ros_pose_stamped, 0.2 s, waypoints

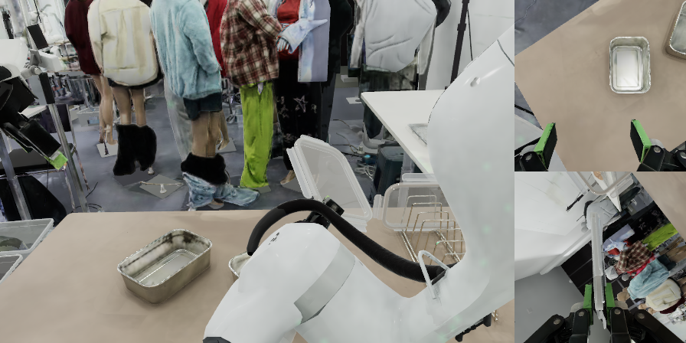R 438 -132 216, 91 -41 -3, 23 56 -79, 10. L 472 346 318, 46 -17 -87, -55 -82 -13, 81. Camera -153 -49 560, 91 5 -41, 3 -100 -5
right_pose: {position: {x: 0.4383, y: -0.1319, z: 0.2164}, orientation: {x: -0.177, y: 0.695, z: -0.433, w: 0.547}}
right_gripper: {position: 0.0102}
left_pose: {position: {x: 0.4718, y: 0.3456, z: 0.3183}, orientation: {x: 0.921, y: -0.297, z: 0.252, w: 0.013}}
left_gripper: {position: 0.0808}

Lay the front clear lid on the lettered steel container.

right_pose: {position: {x: 0.4334, y: -0.1182, z: 0.2105}, orientation: {x: -0.256, y: 0.668, z: -0.441, w: 0.542}}
right_gripper: {position: 0.0000}
